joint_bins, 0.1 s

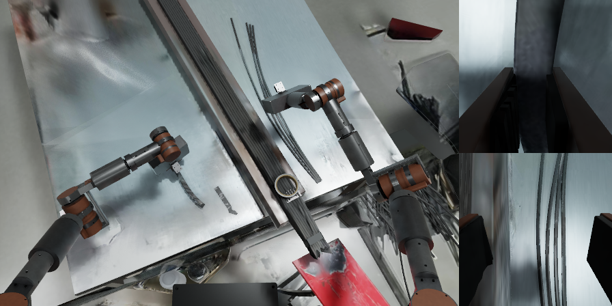R joints -31 70 59 -62 37 74 6, 727 -197 196, 53 23 -82, 40 -92 0, 51. L joints -135 -85 148 -64 -41 87 82, 542 185 21, -1 0 -100, -64 77 0, 12. Camera 72 -30 1315, 37 0 -93, -2 -100 -1

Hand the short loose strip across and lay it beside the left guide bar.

128 128 128 128 128 128 128 184 128 128 128 129 128 128 128 20
